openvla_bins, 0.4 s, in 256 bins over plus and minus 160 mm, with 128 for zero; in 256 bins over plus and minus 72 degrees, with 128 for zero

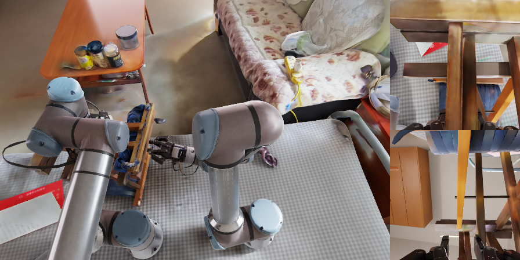R -213 68 1002, -96 -24 -12, -12 81 -58, 37. L -381 66 825, -17 55 82, 7 -82 56, 41. Camera 1401, -3 -57 -82

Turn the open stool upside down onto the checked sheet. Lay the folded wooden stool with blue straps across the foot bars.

151 119 130 128 136 130 109 128 128 129 128 128 128 204
